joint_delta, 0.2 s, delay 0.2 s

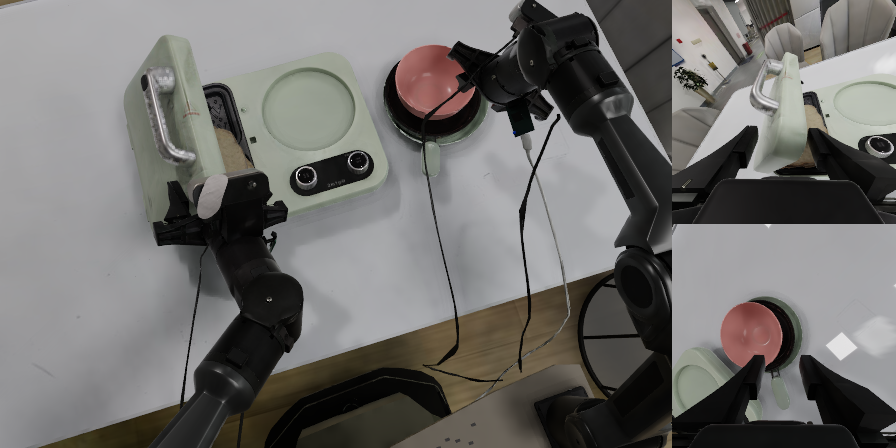R joints -3 115 -100 -2 59 49, 477 -309 128, 32 -5 -95, -73 -65 -22, 40. L joints -47 104 -69 79 52 -84, 424 105 185, 87 24 -43, 5 -91 -40, 59. Camera 175 12 763, 26 -8 -96, -29 -96 1

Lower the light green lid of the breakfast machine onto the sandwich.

R500500500500500500499 L469571466512529508515
